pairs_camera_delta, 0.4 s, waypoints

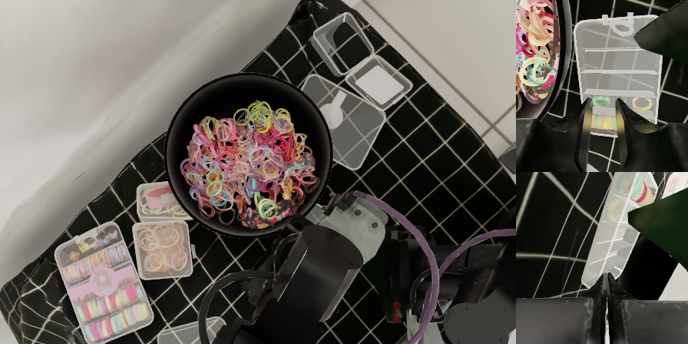R 102 79 774, -81 9 58, -59 -10 -80, 0. L 33 104 768, 19 -36 91, 81 59 7, 24. Camera 792, -1 -17 -99

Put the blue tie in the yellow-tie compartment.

R: position x=+2 y=+3 z=+4 rotation rx=-0.1 ry=+0.8 rz=-0.8 | L: position x=+1 y=-27 z=-73 rotation rx=+6.4 ry=+4.0 rz=-3.2 grip=+10
